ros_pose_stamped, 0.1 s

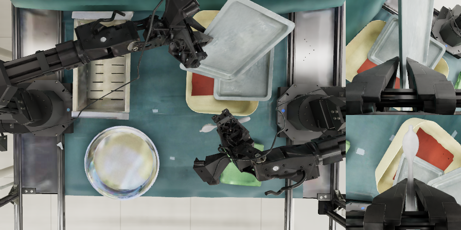R -41 -136 215, 31 19 -93, 77 52 37, 7. L 187 -80 289, 19 -82 -55, -86 -41 31, 7. Camera 3 -3 859, -2 1 -100, 2 -100 -1
right_pose: {position: {x: -0.0415, y: -0.1363, z: 0.2155}, orientation: {x: 0.464, y: 0.866, z: 0.160, w: 0.096}}
right_gripper: {position: 0.0066}
left_pose: {position: {x: 0.1868, y: -0.0799, z: 0.2891}, orientation: {x: 0.779, y: -0.408, z: 0.310, w: 0.362}}
left_gripper: {position: 0.0065}

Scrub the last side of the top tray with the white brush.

right_pose: {position: {x: -0.0940, y: -0.1151, z: 0.1762}, orientation: {x: 0.317, y: 0.946, z: 0.065, w: -0.011}}
right_gripper: {position: 0.0000}
left_gripper: {position: 0.0000}
